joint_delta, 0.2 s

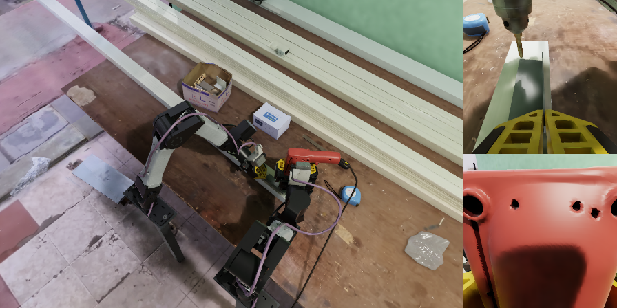R joints 4 83 23 62 -29 0, 373 -121 220, 83 55 3, 55 -83 2, 74. L joints -17 118 60 1 63 54, 343 -28 59, -3 -92 -38, -100 3 1, 2. Camera -152 -299 1107, 40 34 -85, 65 -76 0

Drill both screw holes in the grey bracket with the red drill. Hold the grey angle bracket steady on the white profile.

R503519475604501497459 L500500500500500500498
